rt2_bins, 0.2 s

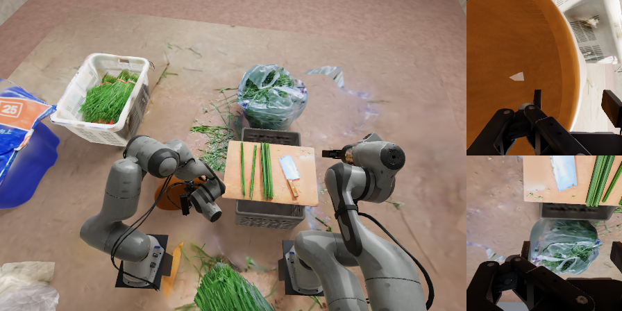R 353 -439 799, 50 2 -87, 0 100 2, 87. L 378 253 338, 66 61 -45, 53 5 85, 67. Camera -131 -29 1638, 48 1 -88, 4 -100 2

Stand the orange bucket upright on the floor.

0 128 128 128 128 128 128 1 141 139 120 128 127 127 87
